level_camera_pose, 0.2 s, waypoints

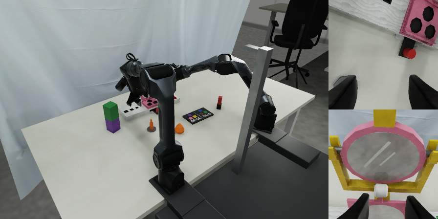R -87 578 1155, -48 51 71, 83 1 56, 33. L -106 575 974, 15 90 42, 52 -43 73, 49. Camera 722, 0 54 84, 100 0 0
R478644539452551571583501556033 L473644493515590542552457573049

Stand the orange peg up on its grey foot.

R482634538450550571582502557034 L481650484501595532589484543048
